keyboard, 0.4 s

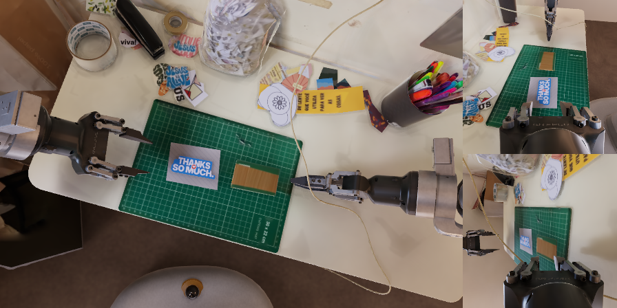R 191 651 85, -85 50 15, 49 87 -8, 27. L -77 621 119, 73 68 -5, -7 0 -100, 49. Camera 700, 10 97 20, 99 -11 0

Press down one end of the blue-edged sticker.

R> d6 r23 s2 z23
